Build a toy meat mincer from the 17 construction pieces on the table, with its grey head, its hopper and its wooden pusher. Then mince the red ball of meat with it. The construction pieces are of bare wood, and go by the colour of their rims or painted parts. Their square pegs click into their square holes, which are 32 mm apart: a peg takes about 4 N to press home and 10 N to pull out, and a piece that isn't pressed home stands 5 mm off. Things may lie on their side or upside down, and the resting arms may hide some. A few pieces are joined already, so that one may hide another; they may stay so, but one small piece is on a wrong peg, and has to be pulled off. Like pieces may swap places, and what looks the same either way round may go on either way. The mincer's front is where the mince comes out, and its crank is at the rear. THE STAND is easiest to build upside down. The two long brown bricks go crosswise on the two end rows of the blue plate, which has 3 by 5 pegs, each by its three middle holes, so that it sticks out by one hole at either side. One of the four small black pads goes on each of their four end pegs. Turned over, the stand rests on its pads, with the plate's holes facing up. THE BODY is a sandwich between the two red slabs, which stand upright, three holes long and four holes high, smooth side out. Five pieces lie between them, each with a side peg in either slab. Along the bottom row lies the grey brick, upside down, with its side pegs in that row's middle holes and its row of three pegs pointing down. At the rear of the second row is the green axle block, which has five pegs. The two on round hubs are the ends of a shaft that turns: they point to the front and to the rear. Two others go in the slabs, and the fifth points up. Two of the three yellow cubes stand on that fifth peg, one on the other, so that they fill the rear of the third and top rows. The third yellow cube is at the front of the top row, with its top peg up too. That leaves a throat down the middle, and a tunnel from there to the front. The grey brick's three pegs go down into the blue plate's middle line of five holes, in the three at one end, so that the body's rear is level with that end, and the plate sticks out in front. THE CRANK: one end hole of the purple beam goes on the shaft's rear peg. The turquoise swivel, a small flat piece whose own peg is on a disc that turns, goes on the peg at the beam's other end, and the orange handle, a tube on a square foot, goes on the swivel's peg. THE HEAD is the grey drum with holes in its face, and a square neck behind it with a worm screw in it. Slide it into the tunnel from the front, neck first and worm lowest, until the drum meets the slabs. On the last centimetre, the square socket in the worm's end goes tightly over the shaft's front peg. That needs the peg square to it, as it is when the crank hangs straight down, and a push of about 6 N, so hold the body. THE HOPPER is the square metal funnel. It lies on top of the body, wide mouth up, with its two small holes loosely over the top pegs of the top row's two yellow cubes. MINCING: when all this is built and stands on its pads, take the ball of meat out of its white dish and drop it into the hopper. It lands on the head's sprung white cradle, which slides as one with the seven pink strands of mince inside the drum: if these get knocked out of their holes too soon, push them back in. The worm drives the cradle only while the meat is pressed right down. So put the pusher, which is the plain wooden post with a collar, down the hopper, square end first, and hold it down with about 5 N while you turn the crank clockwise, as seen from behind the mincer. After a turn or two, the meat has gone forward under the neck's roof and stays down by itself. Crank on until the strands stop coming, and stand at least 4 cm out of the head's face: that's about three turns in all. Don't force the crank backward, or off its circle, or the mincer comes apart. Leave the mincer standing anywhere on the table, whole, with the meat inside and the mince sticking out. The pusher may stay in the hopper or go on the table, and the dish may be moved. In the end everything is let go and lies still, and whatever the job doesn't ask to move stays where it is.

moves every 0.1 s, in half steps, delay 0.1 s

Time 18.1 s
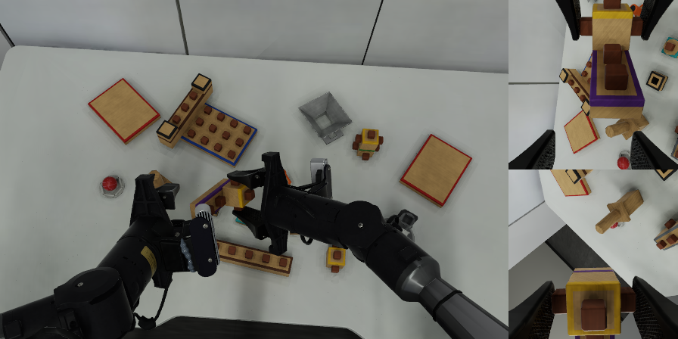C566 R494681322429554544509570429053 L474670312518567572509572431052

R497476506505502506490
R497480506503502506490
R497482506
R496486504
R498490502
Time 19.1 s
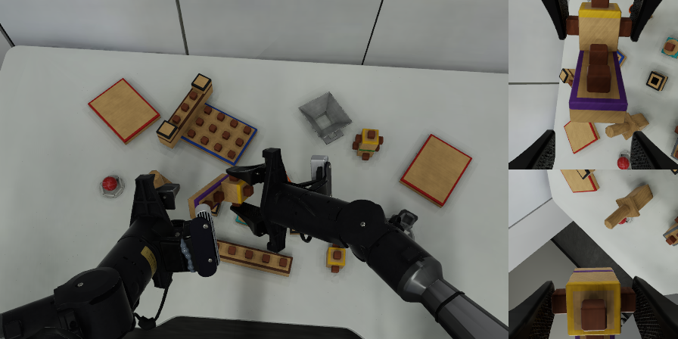C566 R493678323427551546507571430053 L474670312518567572509572431052

L525508510
L535510515
L537512515500500498500
L525508510
L523506508
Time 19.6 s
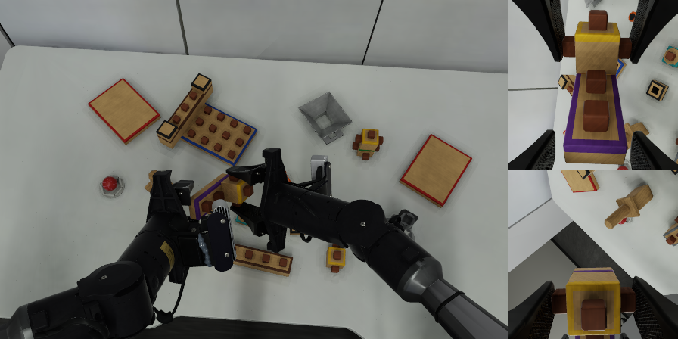C566 R493678323427551546507571430053 L479672314518567572509572431052

L523504508500502498500
L523506510
L515504507
L511504507
L511502507
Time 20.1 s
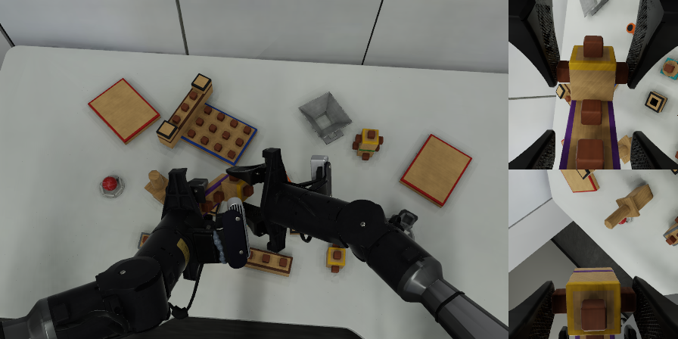C566 R493678323427551546507571430053 L484673315519567572509571431052

L513504509
L515504509
L513504507
L507502505
L502500504
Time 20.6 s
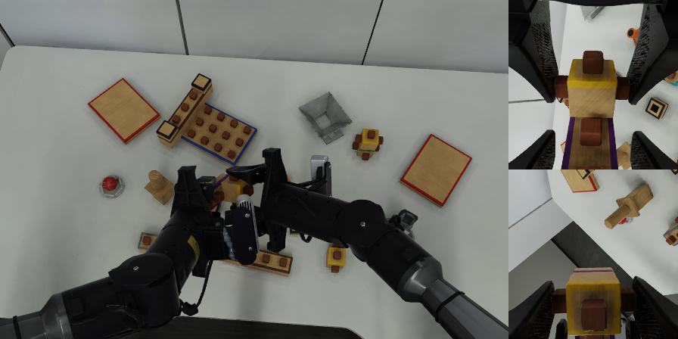C566 R493678323427551546507571430053 L487674317519567572509571431052

hold
hold
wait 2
L498500502500500498460
L500500500500500498460
L500500500500500498462
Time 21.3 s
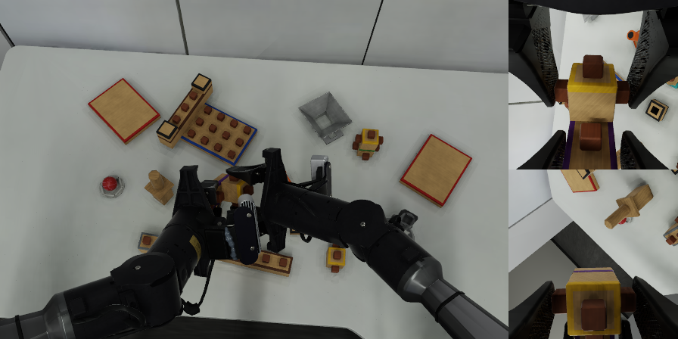C566 R493678323427552546507571430053 L487674317519567572509572431031

L498500498500500500470
L498500498500500500470
L500502498500500500470
L498500500
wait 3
R502496502502502500490 L490506501498496502490
R506492503 L478512504499492506490
R510490505504504500490 L470516505497490510490
R513488507 L461520508497486512490
R515486509504504500490 L455524508495484516490
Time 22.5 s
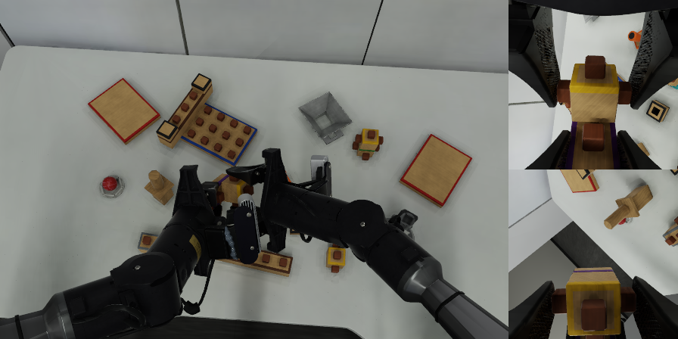C566 R493678323428552546507571430053 L487674317520567572509572431031

R519482510506506501490 L445528511496482518490
R517482509506506501490 L447528511496482518490
R521482510506506501490 L439532511496480520490
R523480512506506501490 L433534514494478523490
R523478512508508501490 L427538514494476525490
R523478512506508501490 L427538514494476525490
R525478512506508501490 L423540515492474527490
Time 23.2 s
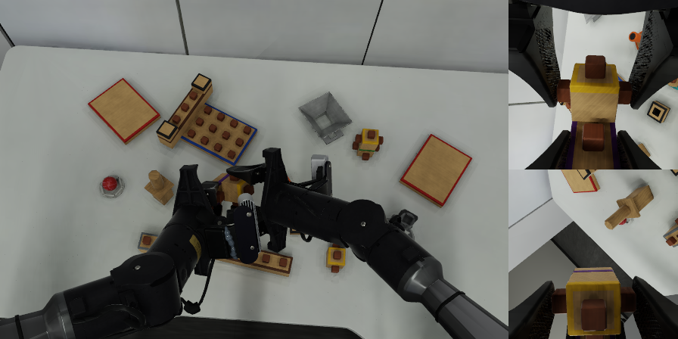C566 R494678323428551546507572431053 L487674317520566572510572431031

R527476514508508501490 L417542515493472529490
R527476514508508501490 L413544516493470531490
R529474515508508501490 L409546516493470533490
R529474515508508501490 L409546516493470533490
R527476514508508501490 L409546516493470533490
R527476514508508501490 L409548516491470533490
R527476514508508501490 L409548514491470533490
R521482512506508499490 L438536505492480525490
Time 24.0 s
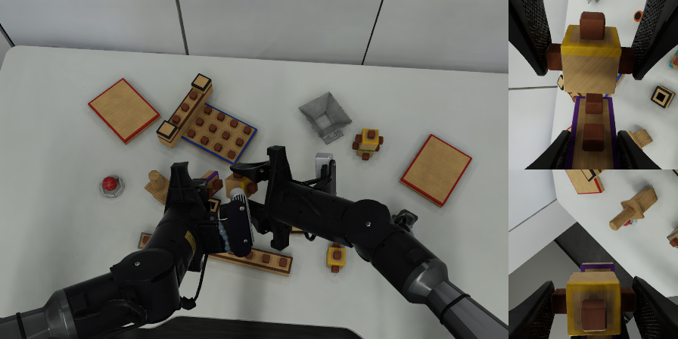C566 R496675324428549549505574432053 L480677320508568573510572431031

R506500503 L482514500497494508490
R500510498 L498506498
R498510496
R496508496
R496506496
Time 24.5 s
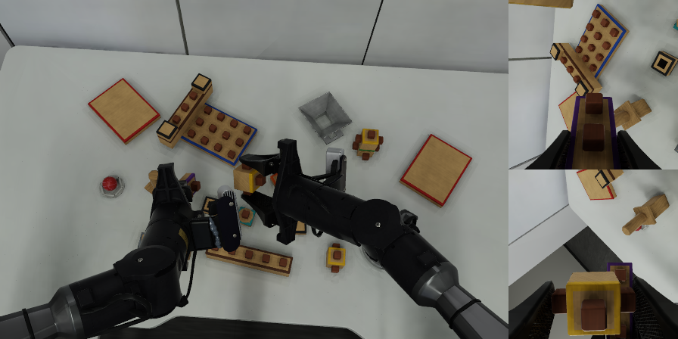C566 R498673326429548552502575434053 L474680320499570571509571430031

R498506498
R498506498
R498504498
R498504498
R500504500
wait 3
R514498499502498498490
R528490498504494496490
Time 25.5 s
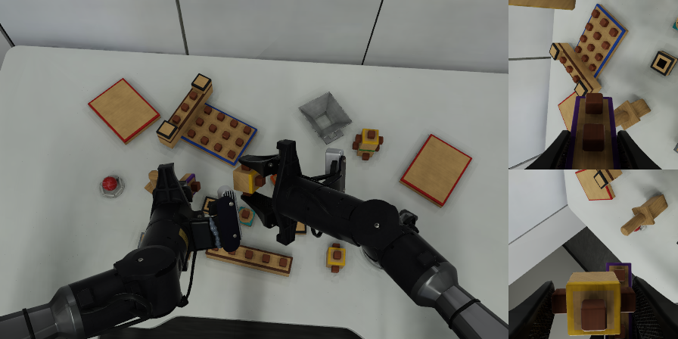C566 R498673326430549552503575434053 L474680320498570571509571430031

R525494510511486485490
R516496523516476476490
R507500536522472472490
R506508542521470468490
R512518545521470466490
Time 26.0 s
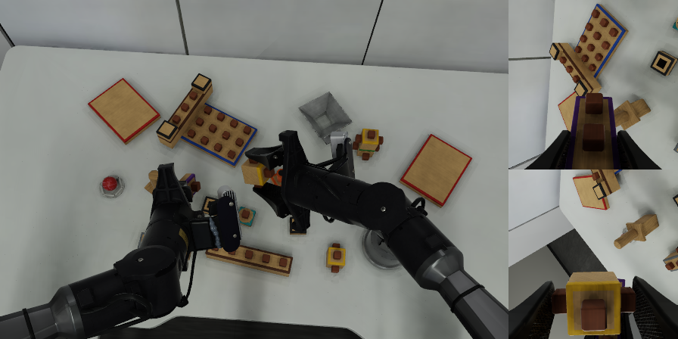C566 R501674330431554548519578441053 L474680320498570571509571430031

R518520547519470464490
R526526548519472462490
R530528550517472462490
R538532549515474463490
R545534550513474461490
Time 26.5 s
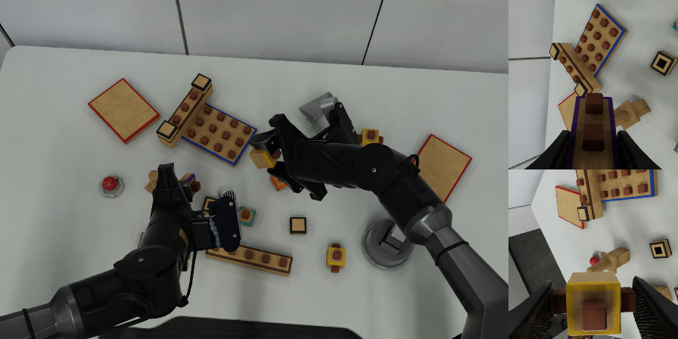C566 R505681340437565542549575456053 L474680320498570571509571430031

R553536552512476459490
R557536553512476459490
R565538550510478459490
R569536550508478459490
R553524535505486469490
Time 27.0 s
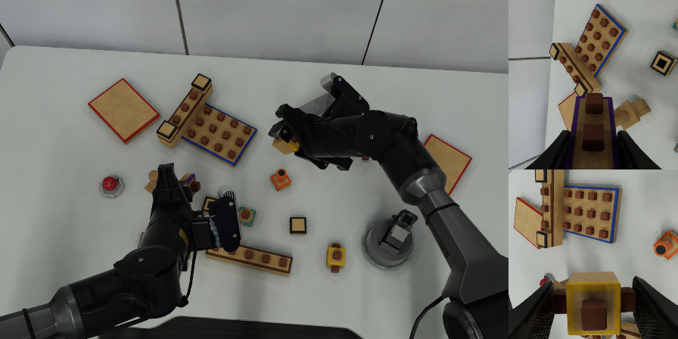C566 R515690350450578537574561471053 L474680320498570571509571430031

R555522533503486470490
R561524537503486468490
R557520533502488472490
R565522532501490470490
R571524534501490468490
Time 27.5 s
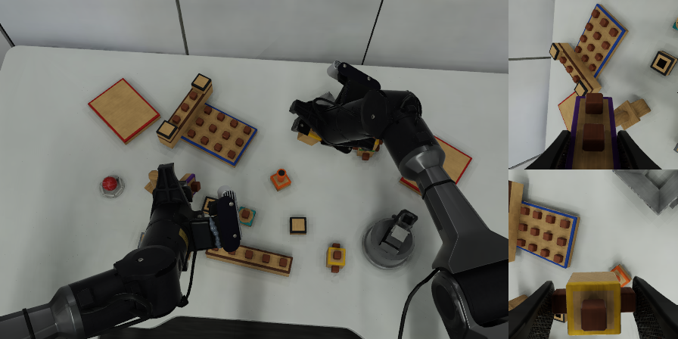C566 R527697357465587534588543480053 L474680320498570571509571430031

R567520532502490472490
R575520531501490470490
R579520531499492468490
R575516530499492470490
R581516527497494468490
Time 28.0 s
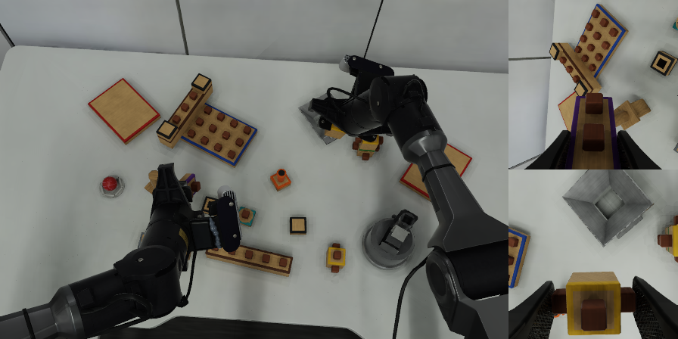C566 R541703364482593532596523486053 L474680320498570571509571430031

R581516525497494468490
R578514523497496470490
R560506517498496478490
R543512510499498486490
R531518507499498490490
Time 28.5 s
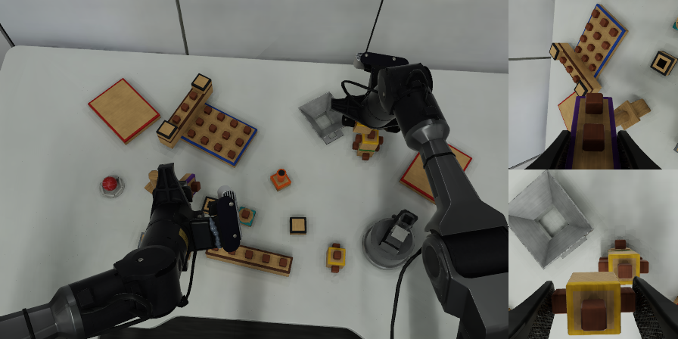C566 R552707367496596529599507489053 L474680320498570571509571430031

R525520506499500492490
R523522506499500494490
R521520506
R519516506502500496490
R519514506
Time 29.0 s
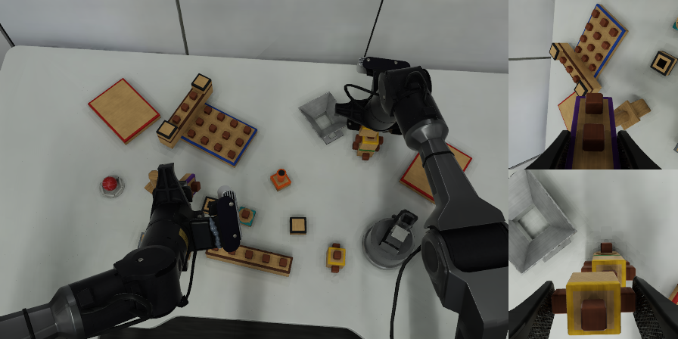C566 R556712368500596528599503490053 L474680320498570571509571430031

R517512507501500494490
R516512505
R514508505
R510502503
R510498503
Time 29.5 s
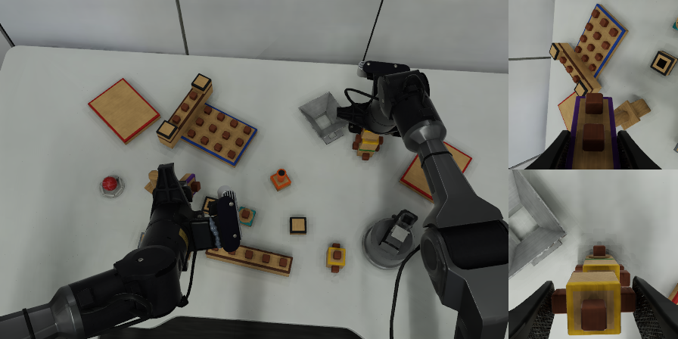C566 R557715368502596528600501490053 L474680320498570571509571430031

R510498503
R510498503
R508496503
R506496503
R504496502
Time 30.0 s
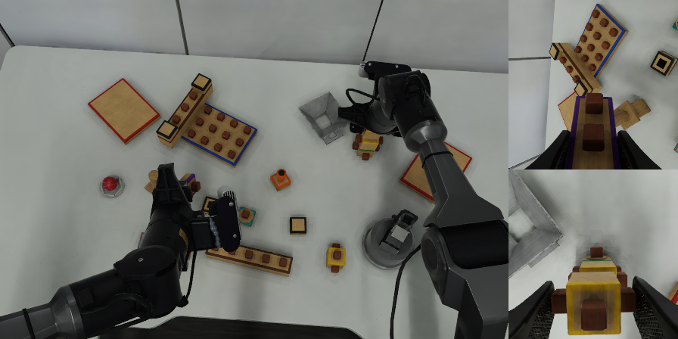C566 R558715368502596528599501490053 L474680320498570571509571430031

R502496502
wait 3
R502498500
R504500498502502500490
R504500498
hold
R500496498
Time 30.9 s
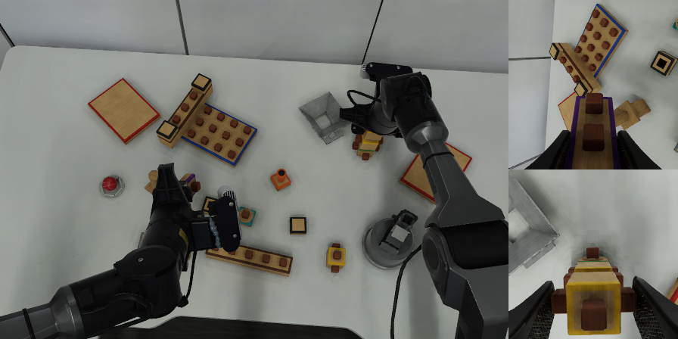C566 R559716368503596528599500490053 L474680320498570571509571430031

R500494498
R500494500
hold
hold
hold
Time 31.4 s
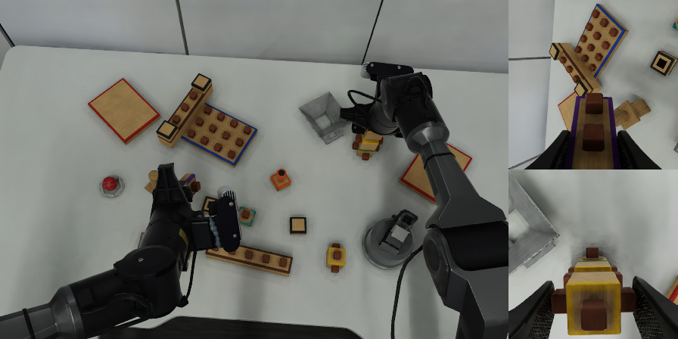C566 R559715368503596529599500489053 L474680320498570571509571430031

R500506498
R500512498498500500490
R500512498
R500512500
R500514498
R500514498
R500514498
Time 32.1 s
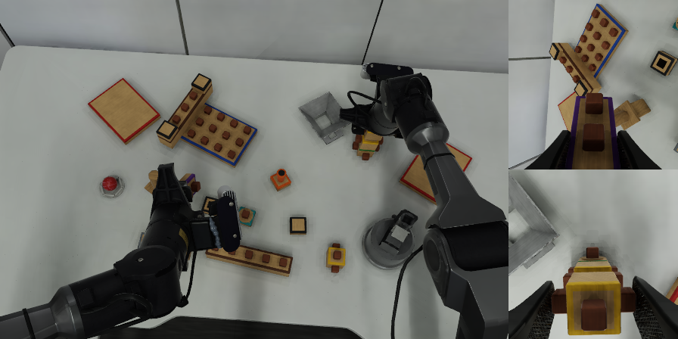C566 R559716368503596529599500489053 L474680320498570571509571430031

R500510500
R500510500
R500510498
R500508500
R500508498
R500506498
R500506498
R500506498
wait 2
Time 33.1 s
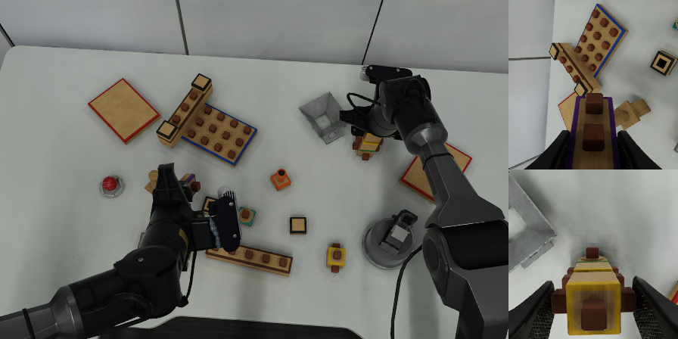C566 R559717368503596528599500489053 L474680320498570571509571430031

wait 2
R500506498496500500490
R501516494
R501522492494500499490
R501530488492500499490
R501536486490500499490
R502544482488500499490
R502548480486502499490
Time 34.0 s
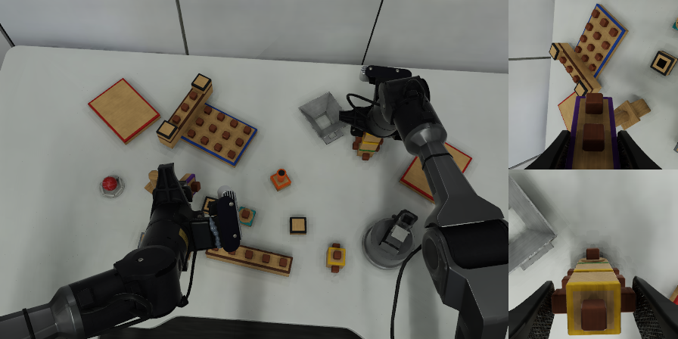C566 R559718368503596528599500489053 L474680320498570571509571430031

R502550478486502499490
R502552476484502499490
R502554474484500499490
R502558472484500499490
R502564472482500500490
R502562472482502498490
